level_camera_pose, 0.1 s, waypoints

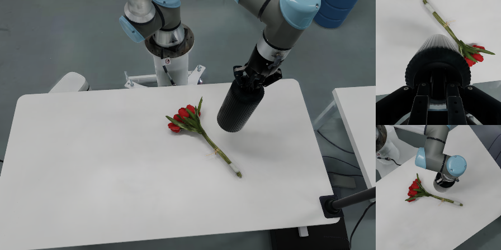R 182 652 436, -12 99 0, -99 -12 -2, 19. Camera 976, 1 90 44, 100 -1 0
R546663359488599500401488498019

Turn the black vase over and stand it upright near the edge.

R536656362455590499410455498040
